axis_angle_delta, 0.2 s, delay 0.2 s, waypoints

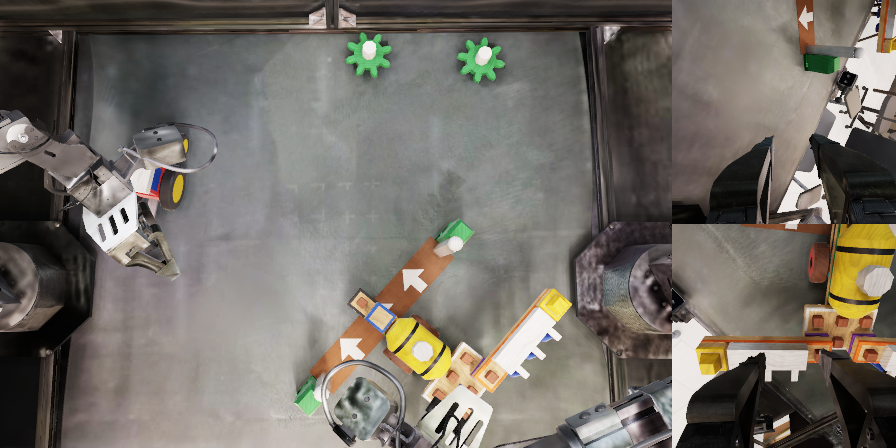R -172 -113 182, 0 -4 -100, 80 -60 2, 41. L 30 201 189, -51 -47 -72, -55 -47 70, 29. Camera -6 -8 861, 12 1 -99, 0 -100 -1

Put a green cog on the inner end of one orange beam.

right position: 2.1 1.4 1.2; rotation: 0.66 0.06 -0.75 1.6; gripper: 4.2
left position: -0.5 1.0 -0.7; rotation: 0.82 0.56 -0.06 1.7; gripper: 3.0
